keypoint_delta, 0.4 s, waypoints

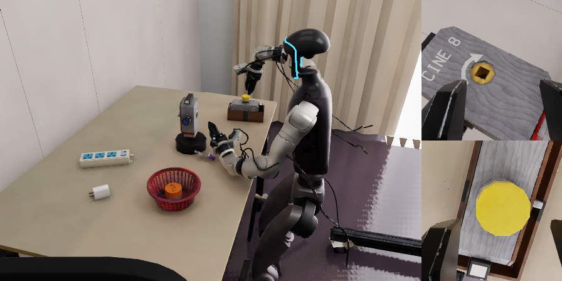R 165 616 1474, -26 97 -2, -8 0 100, 53. L -3 647 1187, -43 -41 80, 9 87 49, 44. Camera 756, 0 51 86, 100 0 0

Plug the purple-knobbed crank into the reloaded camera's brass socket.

R499499500504502495502501504 L507506490505497500504505505
